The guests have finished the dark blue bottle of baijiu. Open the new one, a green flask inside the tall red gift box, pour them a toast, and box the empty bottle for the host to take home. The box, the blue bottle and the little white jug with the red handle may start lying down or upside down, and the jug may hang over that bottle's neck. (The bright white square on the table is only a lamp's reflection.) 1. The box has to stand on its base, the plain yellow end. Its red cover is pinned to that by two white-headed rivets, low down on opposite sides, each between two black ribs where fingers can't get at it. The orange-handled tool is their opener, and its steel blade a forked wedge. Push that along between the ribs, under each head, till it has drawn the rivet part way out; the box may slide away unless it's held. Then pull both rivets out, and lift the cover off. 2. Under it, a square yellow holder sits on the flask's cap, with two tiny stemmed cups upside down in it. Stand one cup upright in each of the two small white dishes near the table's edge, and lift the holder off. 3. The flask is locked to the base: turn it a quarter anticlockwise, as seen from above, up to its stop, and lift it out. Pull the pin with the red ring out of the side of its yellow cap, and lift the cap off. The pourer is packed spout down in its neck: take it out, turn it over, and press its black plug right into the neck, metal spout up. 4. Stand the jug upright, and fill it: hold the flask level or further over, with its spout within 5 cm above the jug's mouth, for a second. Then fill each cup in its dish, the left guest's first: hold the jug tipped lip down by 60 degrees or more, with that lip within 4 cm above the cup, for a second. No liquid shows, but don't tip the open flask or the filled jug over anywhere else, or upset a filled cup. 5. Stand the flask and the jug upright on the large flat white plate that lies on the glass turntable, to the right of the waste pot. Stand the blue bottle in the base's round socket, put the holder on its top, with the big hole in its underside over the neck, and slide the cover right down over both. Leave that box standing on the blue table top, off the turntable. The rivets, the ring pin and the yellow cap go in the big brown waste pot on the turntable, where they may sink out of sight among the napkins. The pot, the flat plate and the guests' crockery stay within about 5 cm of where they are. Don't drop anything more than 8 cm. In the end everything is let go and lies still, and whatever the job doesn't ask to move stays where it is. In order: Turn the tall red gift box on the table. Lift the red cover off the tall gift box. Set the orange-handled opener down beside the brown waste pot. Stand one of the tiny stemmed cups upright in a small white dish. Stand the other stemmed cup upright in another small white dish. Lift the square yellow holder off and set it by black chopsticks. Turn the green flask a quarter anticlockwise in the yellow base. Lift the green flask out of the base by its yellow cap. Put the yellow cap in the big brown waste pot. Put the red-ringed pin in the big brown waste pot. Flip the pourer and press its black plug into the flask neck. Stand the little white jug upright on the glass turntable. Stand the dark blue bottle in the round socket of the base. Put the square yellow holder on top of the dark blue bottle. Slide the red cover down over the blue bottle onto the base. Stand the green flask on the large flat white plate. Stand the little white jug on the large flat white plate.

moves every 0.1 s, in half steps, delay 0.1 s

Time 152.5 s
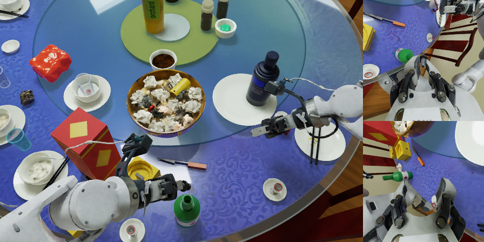C559 R552690353424565503558564551075e627629281 L498668306563567538575434493012e401619229

R541516532516502483500 L507498493500510520490
R539516532516502483500 L507498495500510520490
R549522540519500477500 L503502493501510529490
R541518532514500482500 L505500495502508523490
R541518532516502483500 L505500495500510520490
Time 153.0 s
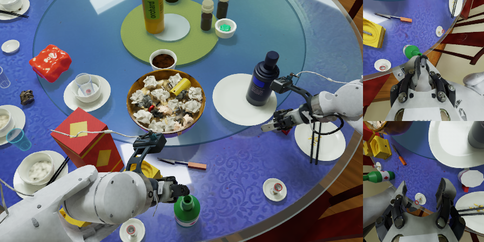C559 R563695362437576515567544560075e625627281 L499669304550580532586451486012e406612234

R550524538521502477500 L502506492499512526490
R539516530516500483500 L503504494500510522490
R539516530514500482500 L503502496502508523490
R546520535516502479500 L503504496501508525490
R541520530516502483500 L505504495500510522490
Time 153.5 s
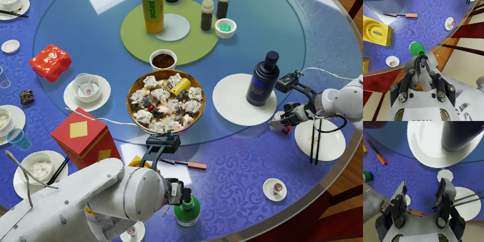C559 R575700372453583529574519565075e624625281 L499670302534590528593472478012e414605238

R532516523513500486500 L503504496501508518490
R527514519509500487500 L501502496501506515490
R521512516508500489500 L501502496500506512490
R520510514508502491500 L500502498500504510490
R517508509505502493500 L502502500500504508490
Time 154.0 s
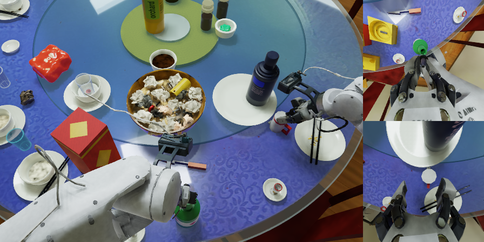C559 R581703377461584537575506566075e623625281 L500671301525593526595482474012e420600241

R513506507503500494500 L500502500500502508490
R511506506503500494500 L500500500501502506490
R511506508 L500500498501502506490
R505504505 L501504496501508518490
R504502503 L503506493501512529490
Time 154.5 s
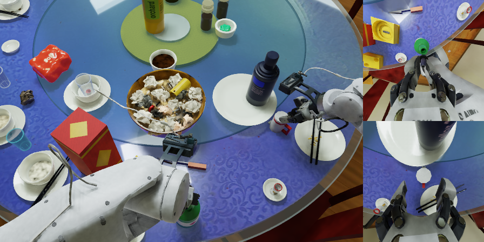C559 R584704379465585539576501566075e623625281 L500671300518595525595489471012e424597241

L505504495500508520490
L502500500500504508490
hold
hold
hold
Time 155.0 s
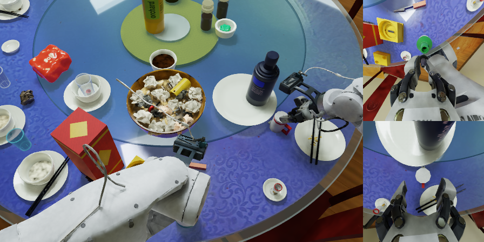C559 R584704379465585539576501566075e623625282 L500672300509597524594500467012e430594244

hold
L505510507
L510518514
L511524516502500500490
L509522516
L505522507
L502520502
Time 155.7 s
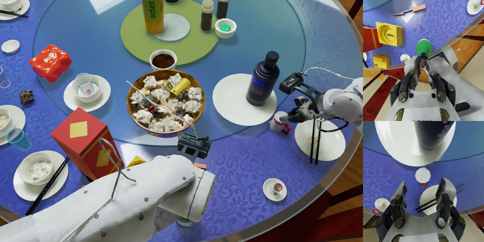C559 R584704379465585539576501565075e623625282 L502676303508596526594501466012e432595246

L500514498
L500512498
L500514500
L500514498e508494500
L500514498e508494500
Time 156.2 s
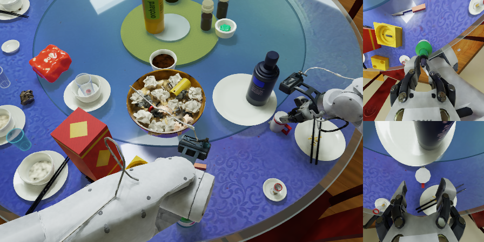C559 R584704379465585539576501565075e623625282 L503679303509596525594500467012e433596248

L498512500
L498514498
L500510498
L500506498
L500504498
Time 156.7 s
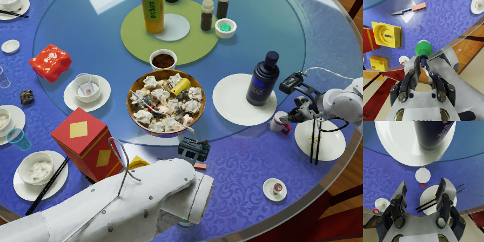C559 R584704379465585539576501565075e622626282 L502681303508596526594501467012e433595248

L500504498
L500504498
L500504498
L500504498
L500504498
L500504498
L500504498
L500504498
L500504498
L500504498
R492526509502500498500 L500502498500500502526
R484552519 L500502498500500502526
R488560512 L500500498500500500521
R493548507 L500498498500498500505
R497530504 L500480500
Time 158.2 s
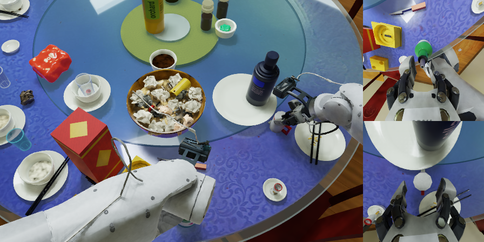C559 R582714382465585540576500565075e620629286 L502681303508596526594501467037e434595248

R498518502 L500466500
R500510502 L501462504
R500506502 L501468504
R500504502 L502474502
R500504502 L502478502
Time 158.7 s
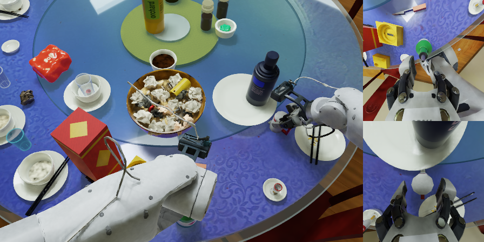C559 R582717382465585540576500566075e620630287 L502675303507597525594501467038e434593246

R500504502 L502482502
R500504502 L502482502
L500482502
R498502502 L500482502
L502486502
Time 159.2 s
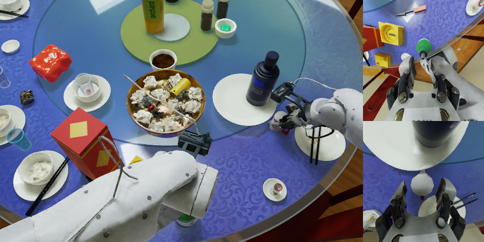C559 R582718382465585540576500565075e619631287 L502671303507597525594501467038e434592244

R500500502502502500460 L502490502
R500500502502502500460 L502494500
R498500498500500500460
R498500500500500500460
R498500500500500500460
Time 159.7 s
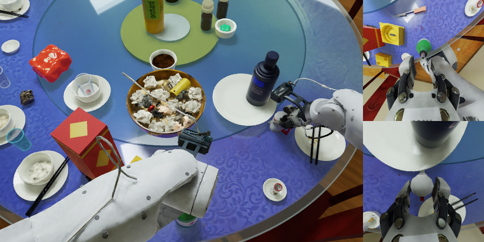C559 R582719382466585541576500565052e620631287 L502671303507596525594501467038e434592244

R500500500500500500460
hold
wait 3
R500470500 L504494503508508489540
R498440498 L509488504516516479540
R488428489495506507490 L510488500519518475528
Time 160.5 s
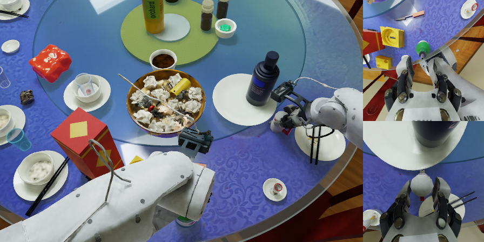C559 R582714382466585540576500565052e620629286 L504668304516594531592497462070e430594242

R478434475488510512490 L511490498519518475509
R473446462481514517490 L511490498517516475500
R466450457476516520490 L509490498517516477500
R477470471484510511490 L504494499511510486500
R477468471486510511490 L507494497509510485500e463534493
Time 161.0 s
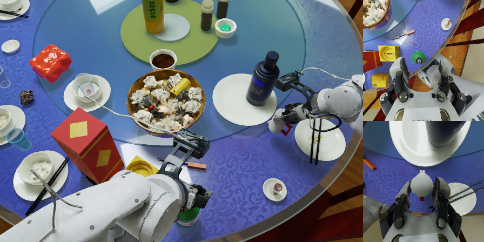C559 R576701373459586530582519554052e622624282 L506665304538583541585486449078e416602236

R470462457478514518490 L510490500516516479500e455544489
R477468471485510513490 L506494499511510484500
R479470472486510511490 L507496497509510485500
R471464458476514518490 L510492500514516480500
R477468471485510513490 L504496499509510485500
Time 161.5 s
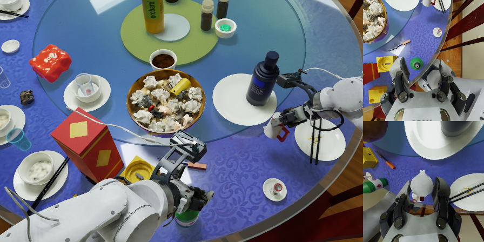C559 R569693363450585519583540539052e624622279 L509661305557569545575481436078e408609234

R479468472486510511490 L504498499509508485500
R470462457476516518490 L510490500516514479500
R477470471485510513490 L504498499509510485500
R477470471486510511490 L504498499509510485500
R470462457477514516490 L510490500516514479500e477542492
